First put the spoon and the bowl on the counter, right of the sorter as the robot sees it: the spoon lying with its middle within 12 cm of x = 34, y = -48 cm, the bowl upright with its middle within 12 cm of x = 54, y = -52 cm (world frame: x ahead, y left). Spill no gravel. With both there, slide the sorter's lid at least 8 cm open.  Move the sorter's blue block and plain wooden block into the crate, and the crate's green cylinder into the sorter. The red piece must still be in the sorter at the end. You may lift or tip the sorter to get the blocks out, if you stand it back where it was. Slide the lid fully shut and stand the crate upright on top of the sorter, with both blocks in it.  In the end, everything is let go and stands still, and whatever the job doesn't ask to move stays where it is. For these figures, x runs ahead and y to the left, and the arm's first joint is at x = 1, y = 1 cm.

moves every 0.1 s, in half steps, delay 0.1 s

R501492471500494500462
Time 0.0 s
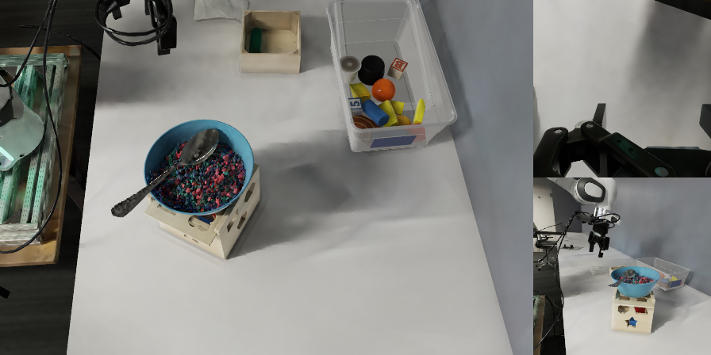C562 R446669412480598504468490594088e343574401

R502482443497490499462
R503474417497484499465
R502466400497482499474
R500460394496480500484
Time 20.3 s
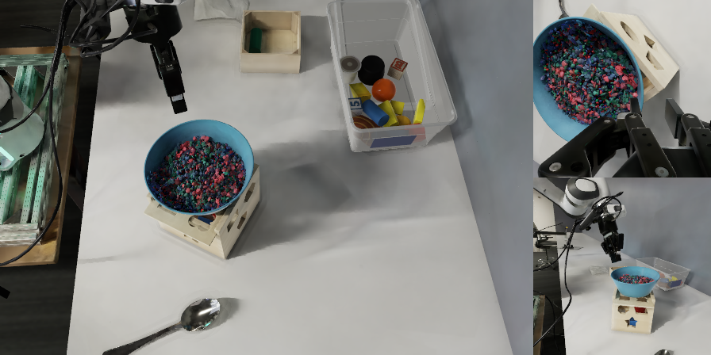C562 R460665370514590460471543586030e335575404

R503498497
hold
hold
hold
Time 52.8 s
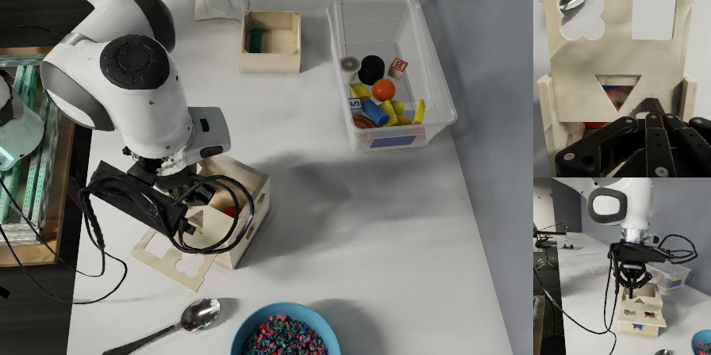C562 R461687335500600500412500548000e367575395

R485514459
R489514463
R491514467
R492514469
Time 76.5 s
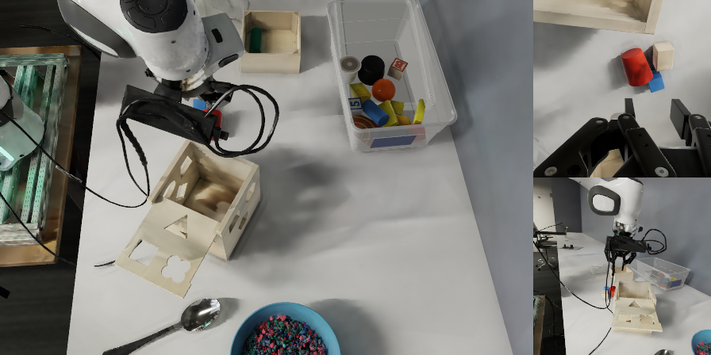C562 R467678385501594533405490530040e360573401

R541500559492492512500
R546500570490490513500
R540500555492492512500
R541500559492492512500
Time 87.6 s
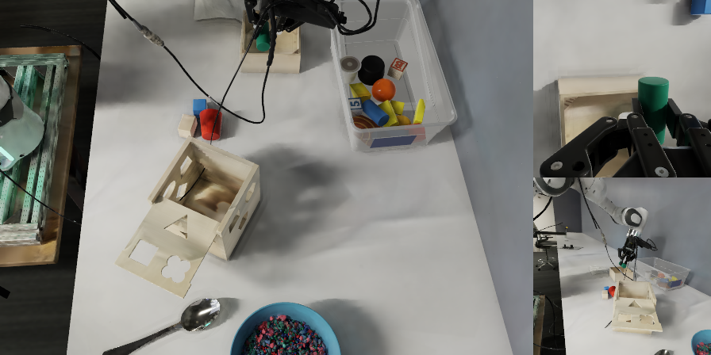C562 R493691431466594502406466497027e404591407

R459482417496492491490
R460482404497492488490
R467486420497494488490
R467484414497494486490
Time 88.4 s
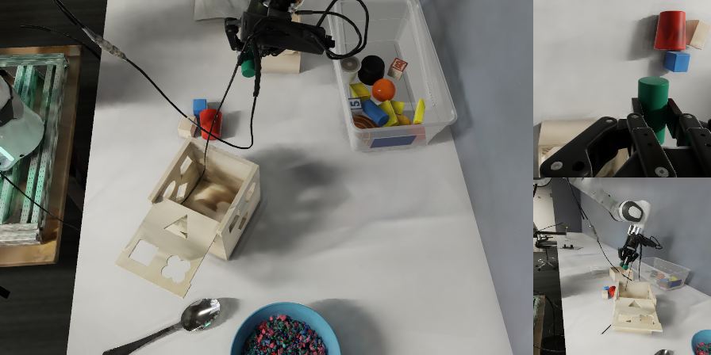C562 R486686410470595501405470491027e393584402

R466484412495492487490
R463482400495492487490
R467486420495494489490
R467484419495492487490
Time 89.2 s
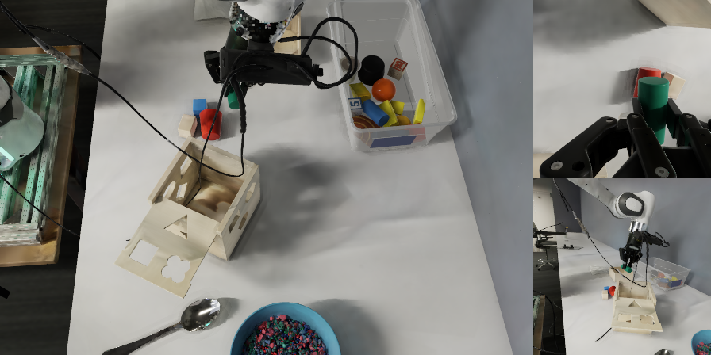C562 R480681386475597500404476485027e383579399

R466484417495492487490
R463482405495490487490
R469486424495492489490
R465486421495492489490
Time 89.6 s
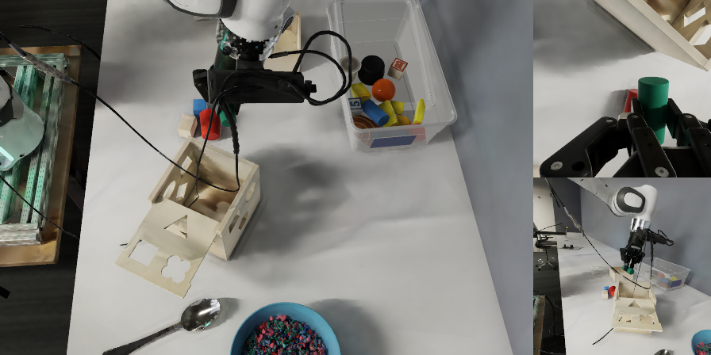C562 R477679377478598500404478482027e379578398

R467486419495492489490
R464486407495492487490
R469488424494494490490
R465492421494492490490
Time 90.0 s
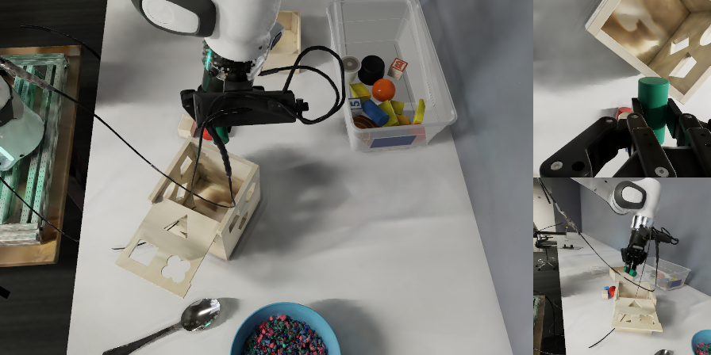C562 R474677364481598500404482479027e376577397

R467496419494490490490
R464498407495490487490
R468498427494492490490
R470524437494494492490
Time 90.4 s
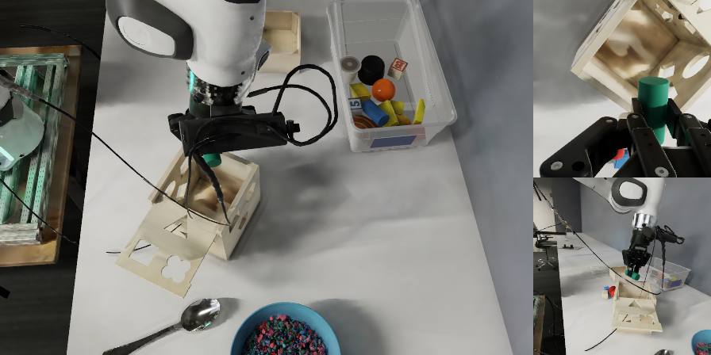C562 R471676353484599500404485476027e374576396

R472548447494494492490
R475564450494494492490
R478582462495496493490
R484594472494496496490
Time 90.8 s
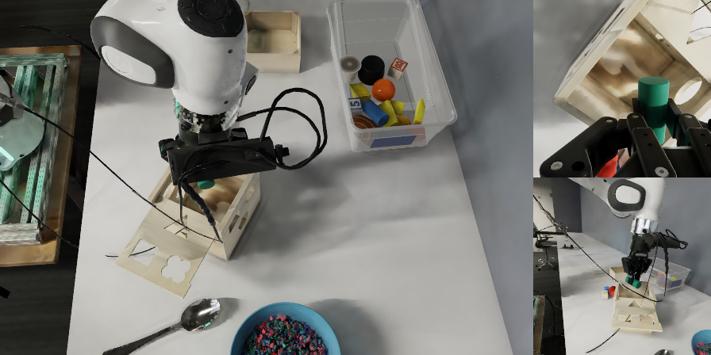C562 R468683347487599499404487474027e375577394

R491602484494496496490
R494576490495496498490
R494570490495498498490
R495560489494498496490
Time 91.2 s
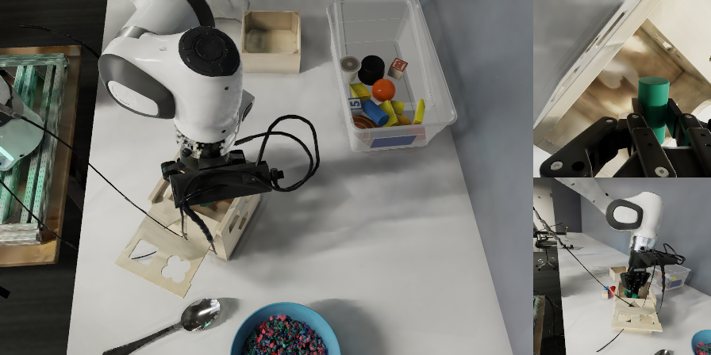C562 R468695346486599499404487474027e378578393

R495550489494498496490
R494548490494498496490
R494542490494498496490
R494538490494498496490
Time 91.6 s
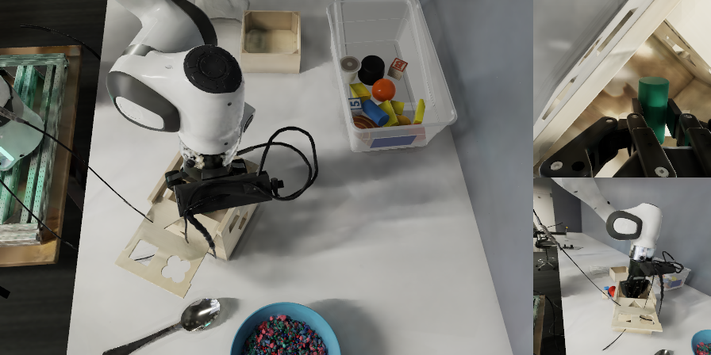C562 R468702346487599499405487473027e381579391

R494528490494498496490
R494524490494498496490
R494522490494500496490
R494522490
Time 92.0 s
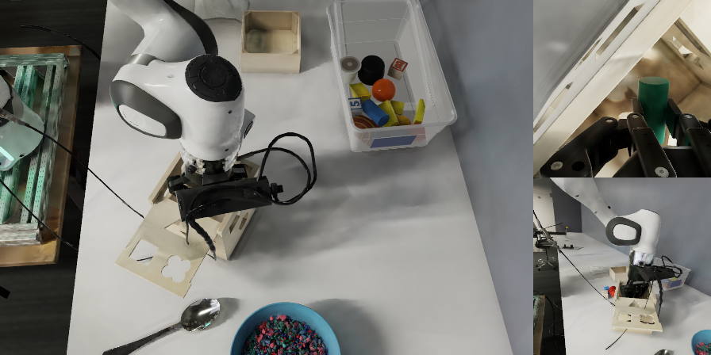C562 R468706346487599499405487473027e383580391

R494524490
R494524490
R494520490
R494514490
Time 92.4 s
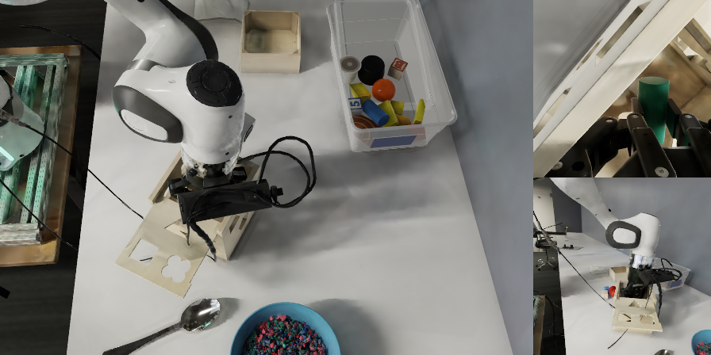C562 R468709346487599499405487473027e384581390

R494508490
R494506490
R494504490
R492502490
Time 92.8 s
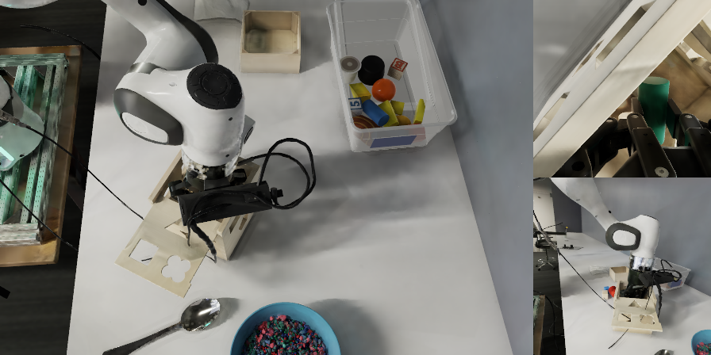C562 R468710346487599498405487473027e385581390

R493500494
R495496498
R496494500
R494494500500500500514
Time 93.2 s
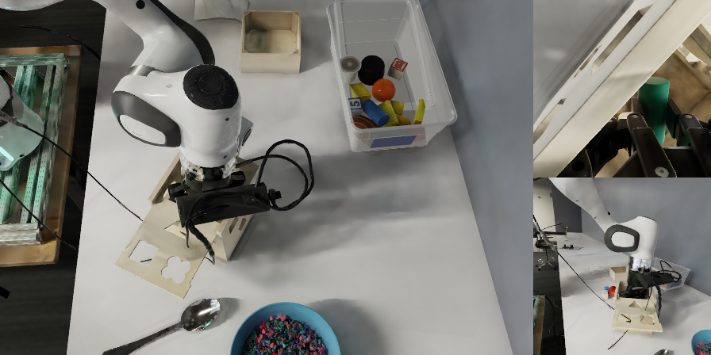C562 R468711345488599496404488473027e385581390

R496494500500500500507
R496496502500500500507
hold
hold
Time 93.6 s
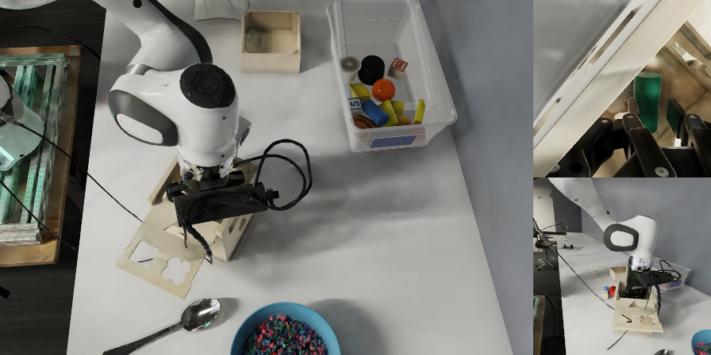C562 R467710344488599496404488473033e384580390

hold
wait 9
R502484499
R502466499
R502438499
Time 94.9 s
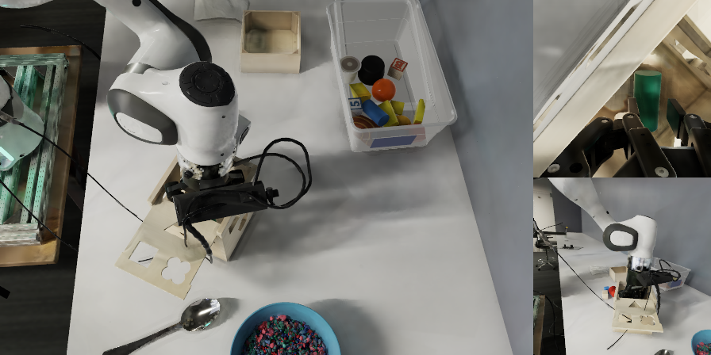C562 R467710345489599496404488473033e383580391

R500412500
R498376501
R498352501
R496348528502502499518
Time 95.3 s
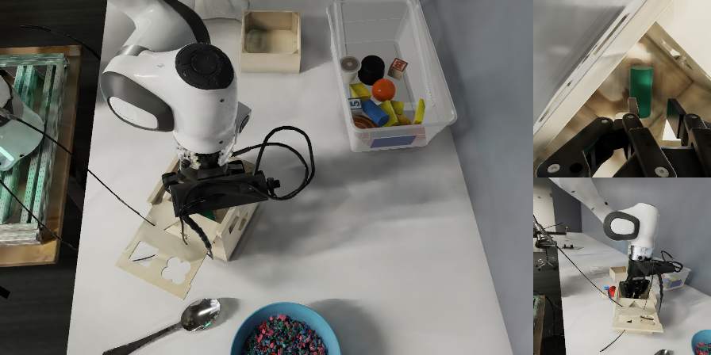C562 R468699344489599496404488474033e378578392

R496354554504504498518
R497398581503506497516
R498440600503508497507
R498472611505510496500
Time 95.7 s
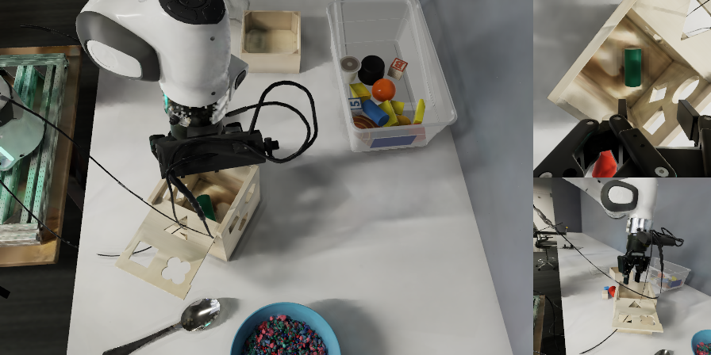C562 R468679350491599495404490476052e369575397

R493494587506508498500
R491502588507508497500
R492504590507510497500
R494504602508510494500
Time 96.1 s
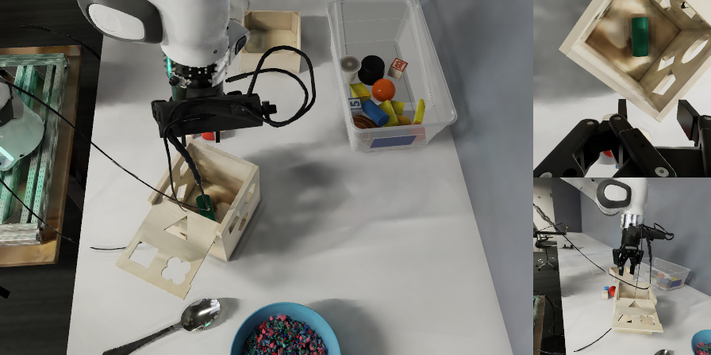C562 R468677362491600495403490479052e364574400

R498502585506508493500
R499516582505508491500
R500532580506510489500
R500546589506512489500
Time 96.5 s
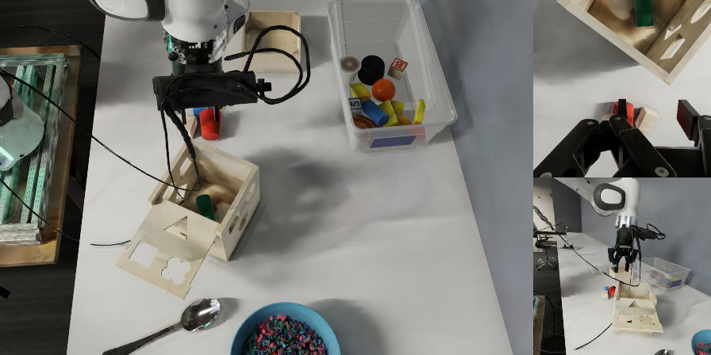C562 R467679375493600496402492484052e361573402

R498538570507510491500
R500548558505510491500
R502552547505510491500
R504556542507510491500
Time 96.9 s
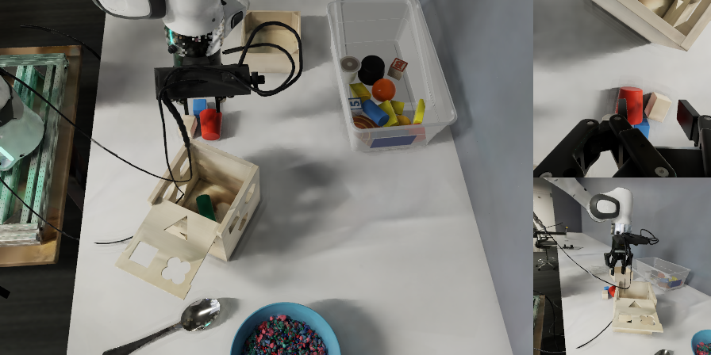C562 R467686383495600497401494488052e360573403

R505554539508508493500
R507546534506506493500
R510540529507506495500
R512536525505506496500
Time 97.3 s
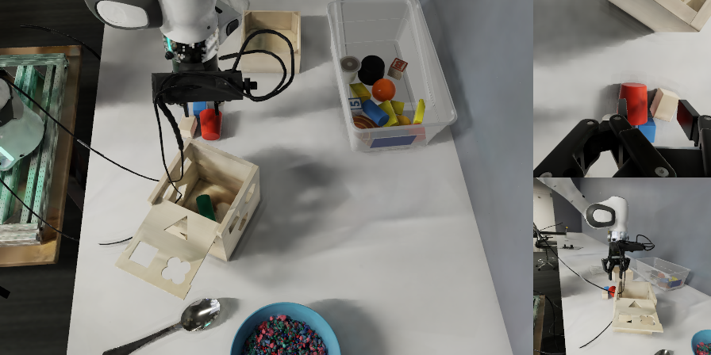C562 R465693386497600498400497491052e361573403

R514532523505504496500
R513528521505504496500
R513526521505504496500
R513524521505504496500
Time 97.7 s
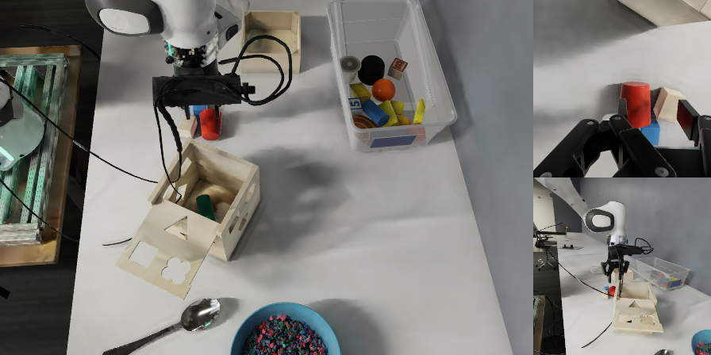C562 R465697388498600498400498493052e363574403

R513524521505504496500
R512520519505502496500
R511516517506502498500
R512510514506502498500
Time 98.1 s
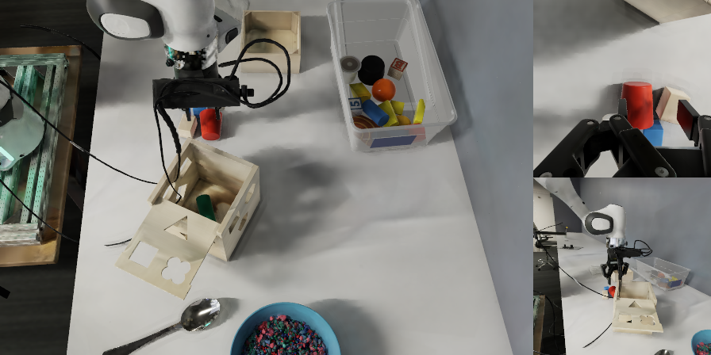C562 R465700388499600498400499494052e364574403

R512508514506502498500
R514506514506502498500
R514506514506502498500
R512506513
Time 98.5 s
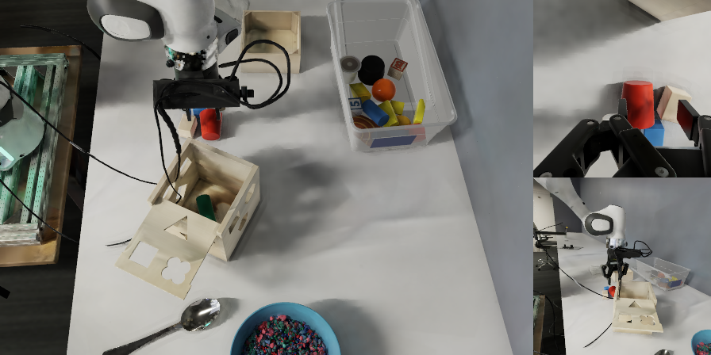C562 R466700389499600499400499495052e364574403

R509504507
R507500501
R506498498
R505496496
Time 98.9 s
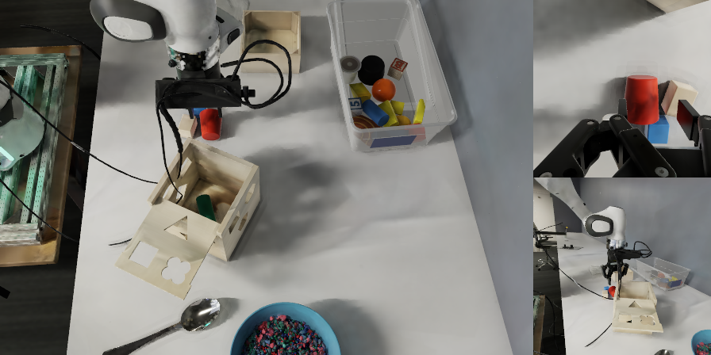C562 R467701391500600500400500495052e365574403

R503498497
hold
hold
hold
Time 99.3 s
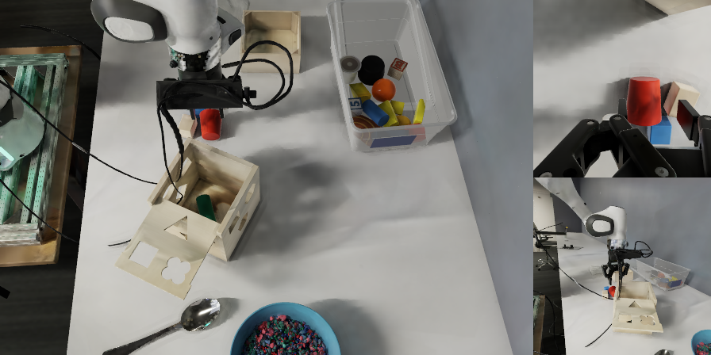C562 R467701390500600500400500495052e366574402

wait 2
R498520501
R501540502
R501542502
R501550502
R500548500
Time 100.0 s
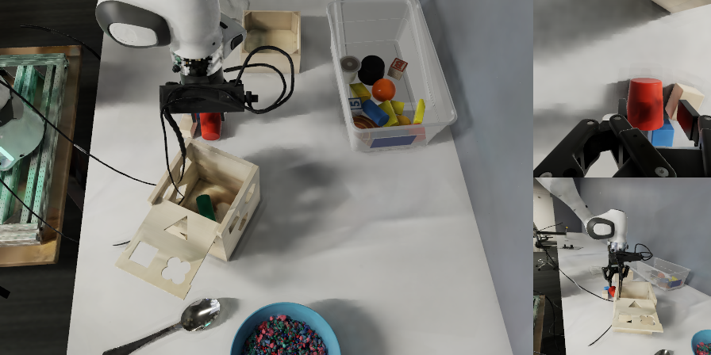C562 R467705390499600501400499495052e368575402

R500544500
R498540501
R497528499
R496522500
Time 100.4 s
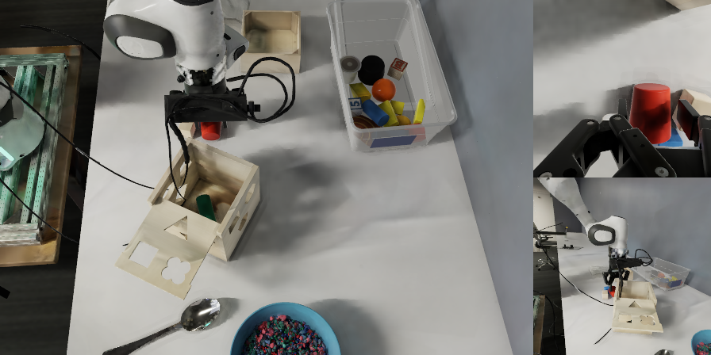C562 R468711391499600501400499495052e373576401

R496520500
R496520500
R493522499
R493524499
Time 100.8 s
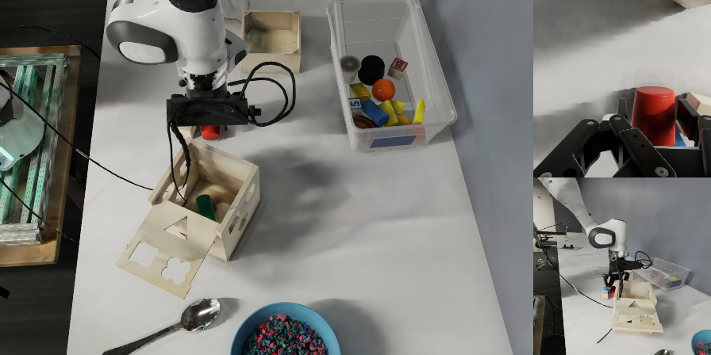C562 R468713391499600501400499495052e375576401

R493520499
R495512498
R495506498
R495502498
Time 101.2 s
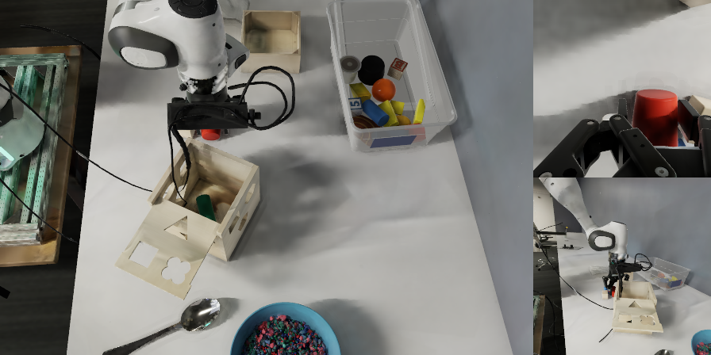C562 R468716391498600501400499495052e377577400

R495502498
R495502498
R495502498
R495500498
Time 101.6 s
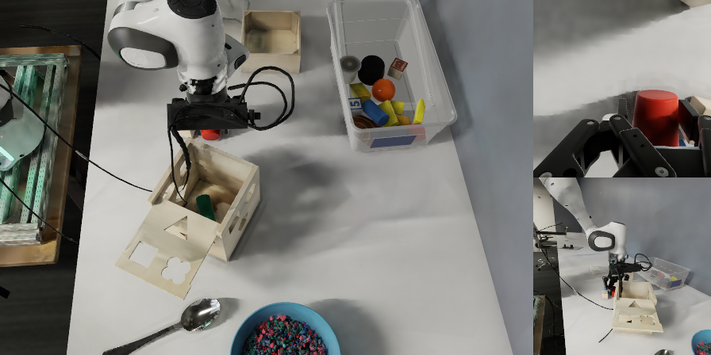C562 R468716391499600501400499495052e377577400

R495498498
R497496499
R497496499
R498496501
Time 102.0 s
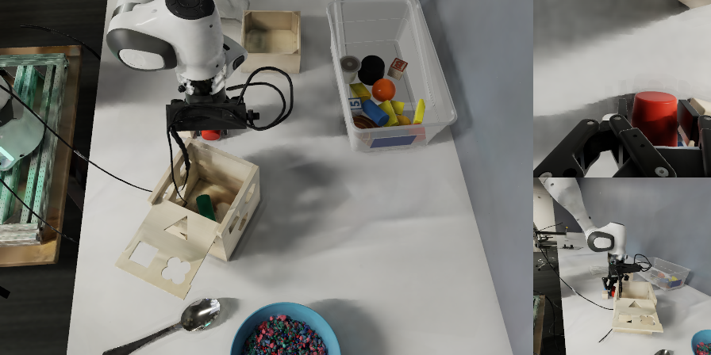C562 R468717391499600501400499494052e377577400

R498496501
R498496501
R498496501
hold
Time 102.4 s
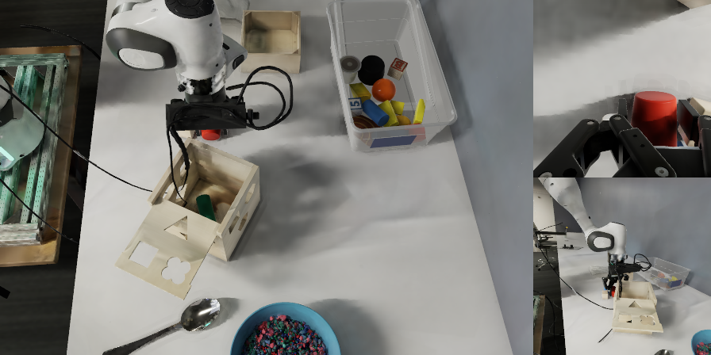C562 R468717391500600500400500494052e377577400

hold
hold
hold
hold
R500500500500500500460
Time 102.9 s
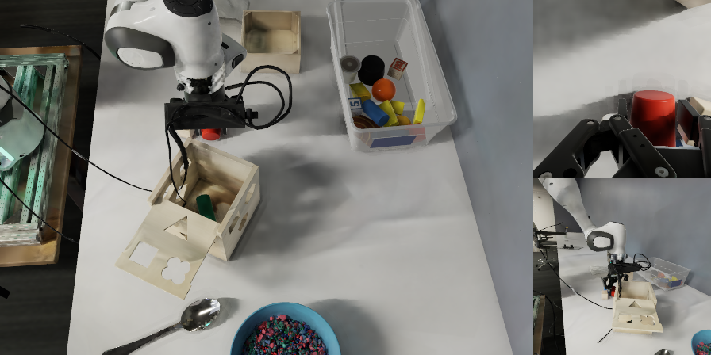C562 R467716391500600500400500495052e376577401

R500500500500500500460
R500500500500500500460
R500500500500500500460
R500500500500500500460
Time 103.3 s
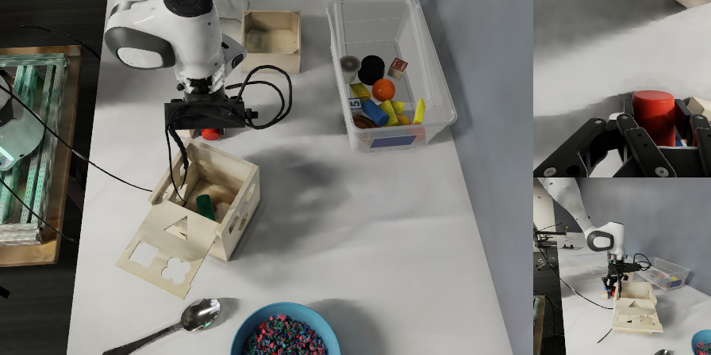C562 R467716391500600500400500495042e376577401

R500500500500500500460
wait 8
R499470498
R500440496
R501398482499496498490
R500364470501492497490
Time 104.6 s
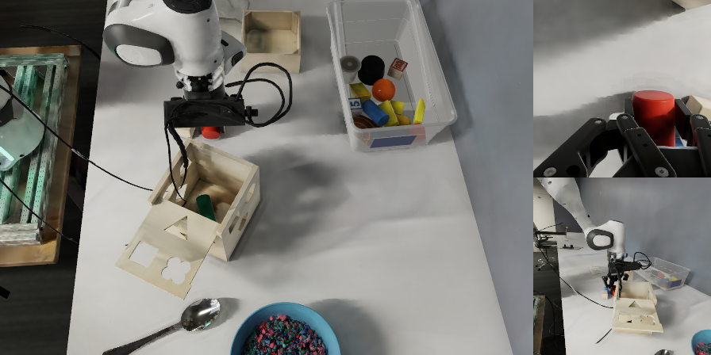C562 R468713390501600500400501495042e373576401

R503346455502486495490
R503340445502484495490
R504348436504482494490
R505358429504480494490
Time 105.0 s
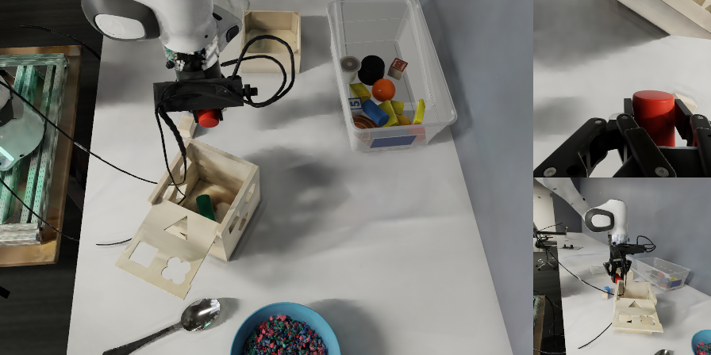C562 R469689383505600499401505490042e360573402

R507400417505482496490
R511436411506482498490
R513466406506484498490
R514486434506486500490
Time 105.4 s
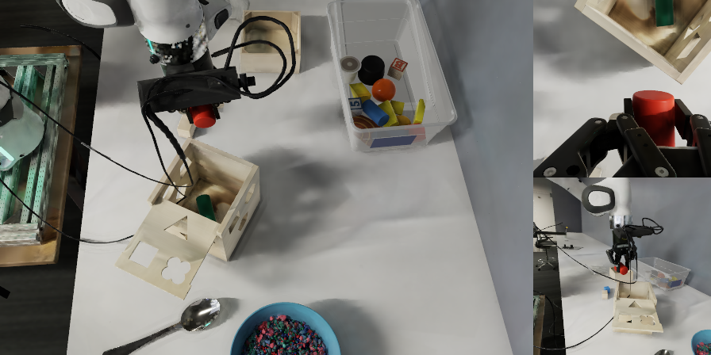C562 R469676371509600499402509484042e353573402

R516496435506488500490
R523502430507486501490
R526504416506486500490
R528506430506488500490
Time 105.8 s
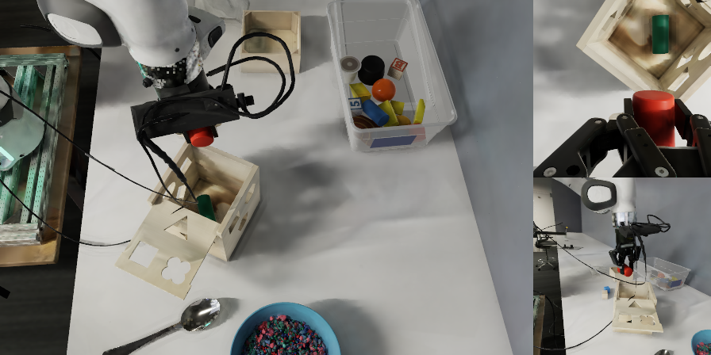C562 R469675361511599500403510479042e354573400

R526526433506490500490
R528546437506490500490
R531556438506490498490
R530576451506492498490
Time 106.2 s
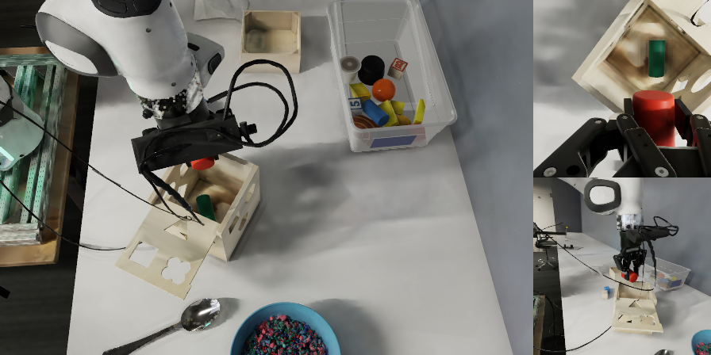C562 R469679350511599501404511476042e360574397

R528590469504494498490
R525600483504494498490
R522580491504494498490
R517576495
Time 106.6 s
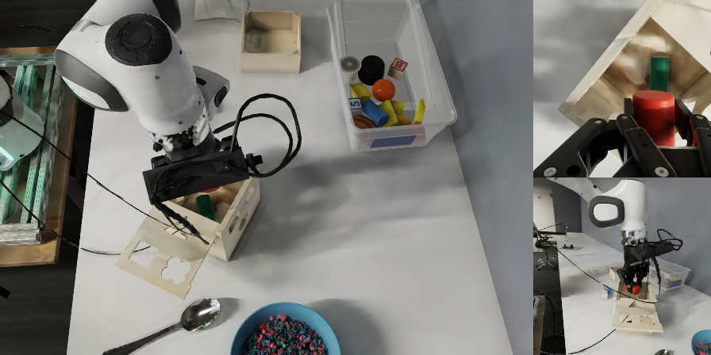C562 R471691347510599502404511475042e367575395

R516566496
R516558496
R514554497
R514550497
